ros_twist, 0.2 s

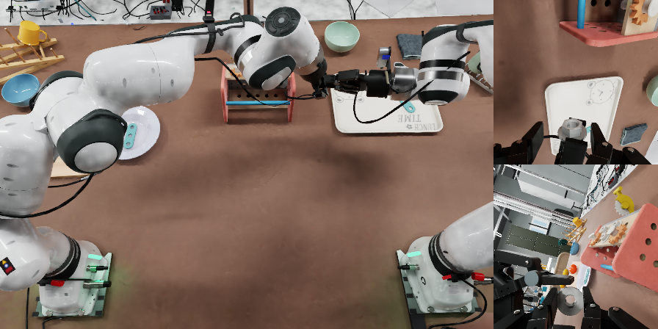R 465 -220 260, 24 95 -19, 29 -26 -92, 32. L 455 -211 260, 27 -41 -87, 96 3 28, 56. Camera -188 -2 1049, 44 2 -90, -1 -100 -2

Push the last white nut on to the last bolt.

right_twist: {linear: {x: 0.000, y: 0.000, z: 0.000}, angular: {x: 0.00, y: 0.00, z: 0.00}}
right_gripper: {position: 0.000}
left_twist: {linear: {x: 0.002, y: 0.001, z: -0.001}, angular: {x: 0.00, y: 0.00, z: 0.00}}
left_gripper: {position: 0.056}
